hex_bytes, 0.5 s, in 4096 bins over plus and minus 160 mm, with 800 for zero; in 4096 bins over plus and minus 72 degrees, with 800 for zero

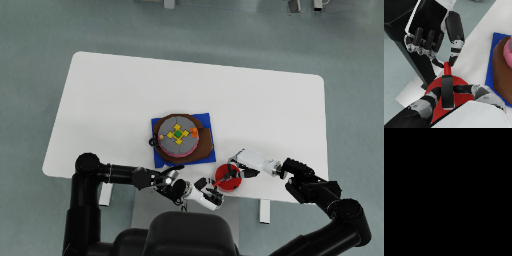R 160 1126 236, -69 62 -38, -46 3 89, 14, tips 10 130 186, 14 167 205, -4 127 155, -24 136 149, -45 144 144. L 105 1167 202, 44 68 59, 47 38 -80, 13, tips 16 112 199, 12 161 213, 23 124 157, 41 135 149, 59 146 140. Camera 1223, 2 94 34, 100 -2 0

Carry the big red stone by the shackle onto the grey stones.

7F78007F17FC7FF805FFF8008008008008008008008008008008008008008008008967FF88A800800800FFF800800800800800800800800800800800800800800800
